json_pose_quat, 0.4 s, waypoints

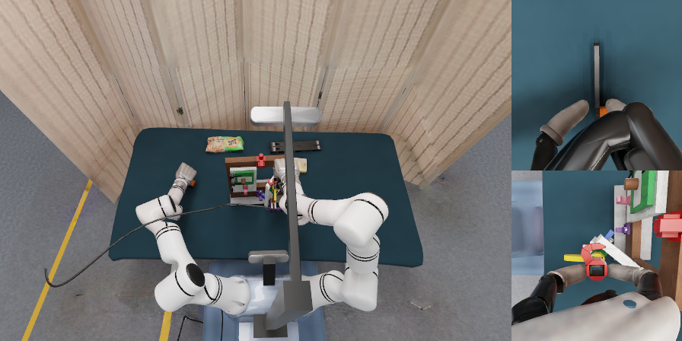R 376 -42 330, -2 16 -99, 100 2 -2, 21, tips 14 95 117, 4 118 150, -8 78 94, -25 82 77, -43 76 77. L 537 370 39, -1 7 -100, 93 -37 -3, 18, tips 17 96 113, 44 114 140, 34 75 79, 51 74 70, 61 80 51. Camera -129 49 1255, 51 -2 -86, -2 -100 0
{"right": {"position": [0.376, -0.042, 0.330], "rotation": [0.065, -0.698, -0.712, -0.052], "gripper": 0.021, "thumb": [0.014, 0.095, 0.117], "index": [0.004, 0.118, 0.150], "middle": [-0.008, 0.078, 0.094], "ring": [-0.025, 0.082, 0.077], "little": [-0.043, 0.076, 0.077]}, "left": {"position": [0.537, 0.370, 0.039], "rotation": [0.032, -0.828, -0.560, -0.018], "gripper": 0.018, "thumb": [0.017, 0.096, 0.113], "index": [0.044, 0.114, 0.140], "middle": [0.034, 0.075, 0.079], "ring": [0.051, 0.074, 0.070], "little": [0.061, 0.080, 0.051]}}

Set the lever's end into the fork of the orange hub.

{"right": {"position": [0.376, -0.043, 0.326], "rotation": [0.057, -0.724, -0.685, -0.060], "gripper": 0.000, "index": [0.004, 0.118, 0.149]}, "left": {"rotation": [0.032, -0.827, -0.560, -0.017], "gripper": 0.024, "thumb": [0.017, 0.097, 0.113], "index": [0.044, 0.113, 0.140]}}
